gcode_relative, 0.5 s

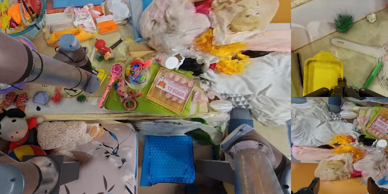R 376 -478 634, 49 -2 -87, -1 100 -2, 87. L 502 309 56, 0 0 -100, 42 91 0, 2. Camera 80 4 958, 31 0 -95, 0 -100 0

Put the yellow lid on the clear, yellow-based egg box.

T1 G91 G1 X0.0 Y0.0 Z0.0 A0.0 B0.0 C0.0 S87.6
T2 G91 G1 X-33.9 Y-24.2 Z87.2 A0.0 B0.0 C0.0 S0.0
